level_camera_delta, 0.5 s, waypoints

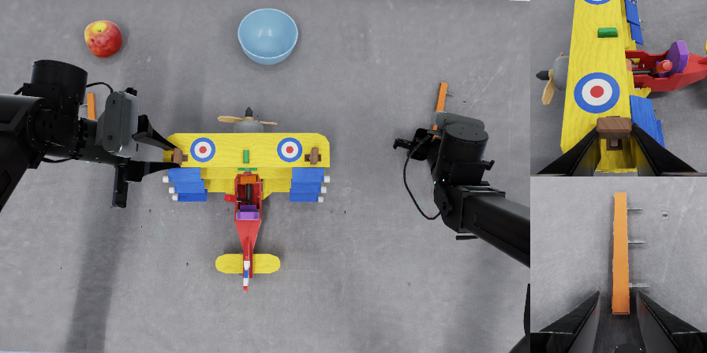R 333 755 339, 19 64 74, 96 2 -27, 29. L -141 607 241, 75 65 8, -5 18 -98, 23. Camera 766, 0 95 32, 100 0 0

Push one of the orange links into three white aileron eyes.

R500502501501500500472 L500500500500500500489
